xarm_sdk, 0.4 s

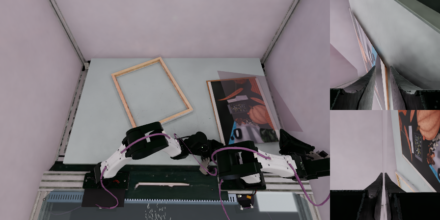R 171 -467 180, 94 -24 -25, -22 16 -96, 2. L 163 -233 17, -4 -91 -42, 2 42 -91, 20. Camera -167 14 959, 50 3 -87, 1 -100 -2
right.set_servo_cartesian([171.2, -467.5, 179.8, -104.7, 5.5, -105.9])
right.set_gripper_position(18)
left.set_servo_cartesian([163.4, -233.5, 17.4, -114.9, 0.0, 177.3])
left.set_gripper_position(208)

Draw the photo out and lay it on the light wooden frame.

right.set_servo_cartesian([170.3, -468.5, 178.2, -105.1, 5.6, -106.2])
right.set_gripper_position(0)
left.set_servo_cartesian([161.7, -237.8, 2.1, -117.6, -1.4, 177.2])
left.set_gripper_position(214)
